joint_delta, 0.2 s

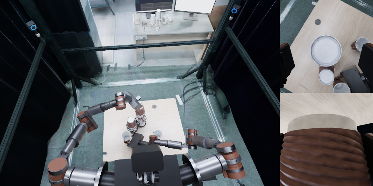R joints -67 94 23 -58 -17 13 -131, 328 135 71, 41 77 -49, -85 51 9, 69. L joints -147 -87 151 -95 -43 88 -26, 499 9 442, 24 -41 -88, -86 -51 0, 68. Camera -83 15 1514, 53 -2 -85, -8 -100 -3

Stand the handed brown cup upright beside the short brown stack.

R480543545585421461482497 L493453480574499527540499
